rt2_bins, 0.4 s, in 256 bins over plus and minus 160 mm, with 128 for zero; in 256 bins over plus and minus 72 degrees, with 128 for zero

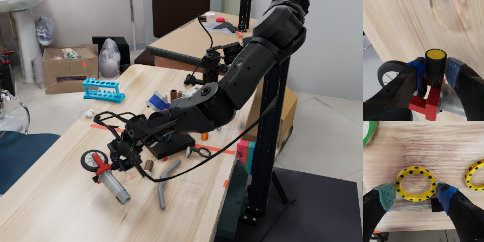R 238 -197 29, -1 -1 -100, 2 -100 1, 45. L 382 271 82, 50 -21 -84, -74 40 -54, 22. Camera -55 1004 776, 27 -79 -55, -95 -32 0

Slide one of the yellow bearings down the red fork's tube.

0 142 173 194 127 108 156 255 132 109 153 96 137 144 255
